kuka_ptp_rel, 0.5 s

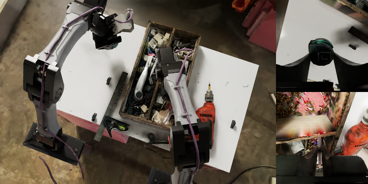R joints 28 114 87 -66 15 23, 301 -126 61, 6 -25 -97, 8 -96 25, 10. L joints -3 118 103 -62 24 56, 429 190 106, 19 -41 -89, -88 -47 3, 57. Camera 55 -72 1112, 22 8 -97, 35 -94 0

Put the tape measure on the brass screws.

R: PTP_REL {A1 0.31, A2 -0.34, A3 1.98, A4 -2.44, A5 0.79, A6 0.37}
R: GRIP(0.0)
L: PTP_REL {A1 -0.07, A2 0.37, A3 0.82, A4 -0.67, A5 -0.13, A6 -0.05}
L: GRIP(16.3)
